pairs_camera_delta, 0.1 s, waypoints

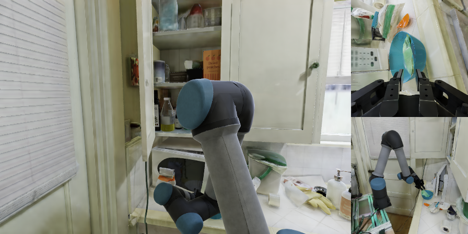R 125 420 793, 60 50 62, -28 86 -43, 22. Camera 579, 0 -99 -12

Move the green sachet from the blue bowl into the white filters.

position x=+1 y=+2 z=-1 rotation rx=-0.1 ry=+0.0 rz=+0.0 grip=-22
